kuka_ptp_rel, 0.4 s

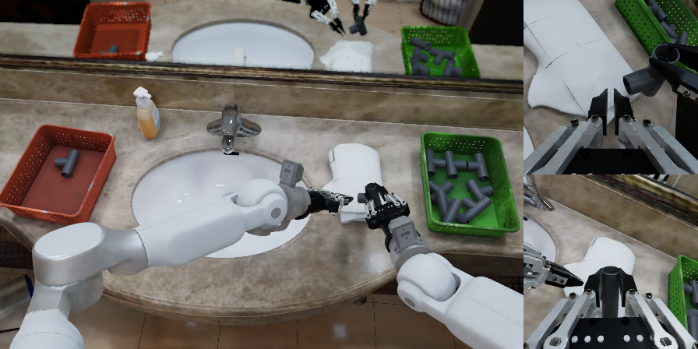R joints -8 32 -58 98 58 -3 31, 630 -221 125, 90 20 -39, 32 -90 29, 23. L joints -1 -73 58 -67 -95 18 -8, 629 -178 73, 46 -69 -56, -54 -72 45, 9. Camera 63 -14 1001, 55 5 -83, 8 -100 0

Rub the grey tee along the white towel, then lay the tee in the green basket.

R: PTP_REL {A1 0.36, A2 2.99, A3 9.85, A4 -1.81, A5 27.19, A6 -10.67, A7 2.48}
R: GRIP(15.8)
L: PTP_REL {A1 1.22, A2 -2.00, A3 1.52, A4 3.48, A5 2.07, A6 -2.10, A7 1.27}
L: GRIP(8.2)
